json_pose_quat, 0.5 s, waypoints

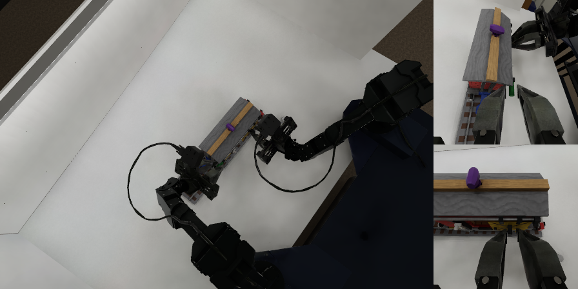R 258 -55 103, 74 -2 -67, -3 -100 0, 15. L 287 106 137, -24 -77 -59, -94 4 34, 18. Camera 177 251 1280, 13 -17 -98, -80 -60 0
{"right": {"position": [0.258, -0.055, 0.103], "rotation": [0.006, 0.915, -0.015, 0.404], "gripper": 0.015}, "left": {"position": [0.287, 0.106, 0.137], "rotation": [0.413, 0.669, -0.591, 0.182], "gripper": 0.018}}

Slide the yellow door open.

{"right": {"position": [0.256, -0.070, 0.101], "rotation": [0.006, 0.915, -0.017, 0.403], "gripper": 0.014}}
